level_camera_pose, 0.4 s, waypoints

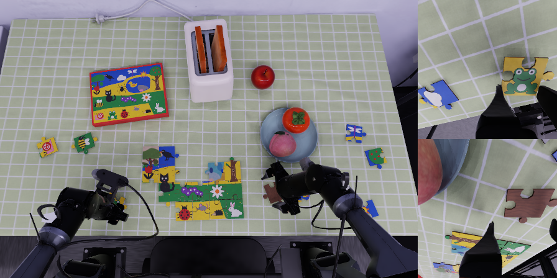R 187 813 51, -32 95 -7, 35 5 -94, 75. L -283 810 -4, -4 99 -9, 94 1 -34, 49. Camera 848, 0 97 25, 100 0 0
R547703263468595493535505406075 L429702249496599491594501466049

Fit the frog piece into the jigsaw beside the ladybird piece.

R546704261468594490534501406076 L459702245500600490599499490042
